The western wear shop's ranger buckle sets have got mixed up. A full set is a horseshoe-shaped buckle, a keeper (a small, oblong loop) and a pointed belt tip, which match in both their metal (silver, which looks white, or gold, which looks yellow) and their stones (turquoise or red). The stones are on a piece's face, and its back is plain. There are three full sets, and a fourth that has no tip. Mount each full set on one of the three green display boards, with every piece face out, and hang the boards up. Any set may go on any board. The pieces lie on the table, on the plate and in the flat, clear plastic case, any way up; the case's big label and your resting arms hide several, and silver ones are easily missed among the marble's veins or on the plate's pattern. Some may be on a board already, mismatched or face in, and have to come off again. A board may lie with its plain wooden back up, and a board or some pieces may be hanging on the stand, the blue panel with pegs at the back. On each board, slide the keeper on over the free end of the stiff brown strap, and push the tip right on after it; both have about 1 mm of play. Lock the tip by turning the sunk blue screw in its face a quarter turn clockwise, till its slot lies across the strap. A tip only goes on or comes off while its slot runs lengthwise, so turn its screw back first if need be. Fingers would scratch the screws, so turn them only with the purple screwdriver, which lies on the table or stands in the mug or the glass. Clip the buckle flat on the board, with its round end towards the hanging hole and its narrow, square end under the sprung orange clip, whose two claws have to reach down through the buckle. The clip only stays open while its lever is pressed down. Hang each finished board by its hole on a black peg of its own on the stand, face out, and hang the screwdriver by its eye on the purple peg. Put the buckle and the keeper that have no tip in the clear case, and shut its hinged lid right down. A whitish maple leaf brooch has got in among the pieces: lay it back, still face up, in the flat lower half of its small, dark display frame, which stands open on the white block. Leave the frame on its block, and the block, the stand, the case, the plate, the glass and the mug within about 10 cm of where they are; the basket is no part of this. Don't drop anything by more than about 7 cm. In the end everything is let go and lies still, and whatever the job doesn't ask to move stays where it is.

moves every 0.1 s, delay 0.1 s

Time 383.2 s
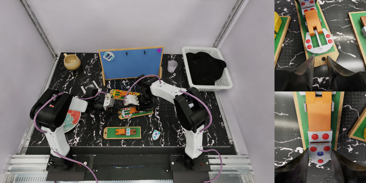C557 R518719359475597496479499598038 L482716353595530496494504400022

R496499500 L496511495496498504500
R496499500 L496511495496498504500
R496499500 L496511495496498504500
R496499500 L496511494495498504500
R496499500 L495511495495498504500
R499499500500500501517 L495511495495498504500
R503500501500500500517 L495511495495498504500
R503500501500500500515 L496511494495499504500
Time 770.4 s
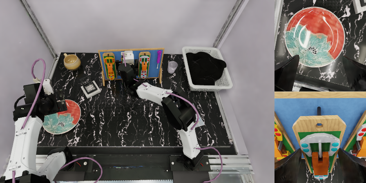C557 R492677413494519598600497507068 L403682342482578560596502527084

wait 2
R500501500
R500501501
R500501502
R499501504
R499502505
R500502507
R501503507
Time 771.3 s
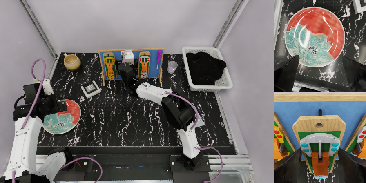C557 R491677413493518598600497507068 L403682342482578560596502527084

R502503508
R502503507
R502503507
R502503506
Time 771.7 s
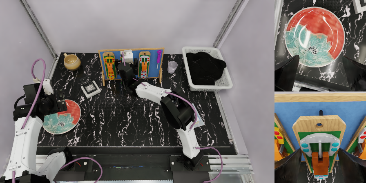C557 R491677414494518598600498507068 L403682342482578560596502527084

R503503505
R503503505
R503503505
R503503504
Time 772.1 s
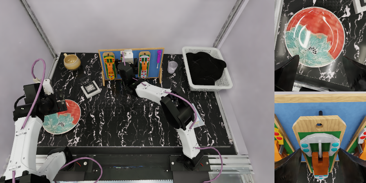C557 R491677415495518598600497506068 L403682342482578560596502527084

R500501502
R499500498
R499501498
R499501498
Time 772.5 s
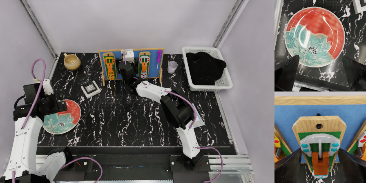C557 R492677416494518598600498507068 L403682342482578560596502527084

R499501498
R499501498
R499500498
R499500498
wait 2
R500500501
R500501503
R500502506
R499502509
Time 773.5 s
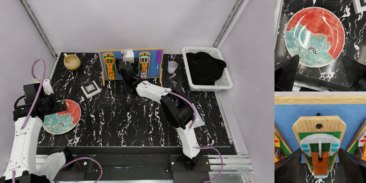C557 R492677416494518598600497507068 L403682342482578560596502527084

R498504510
R499503511
R500502508
R501502506
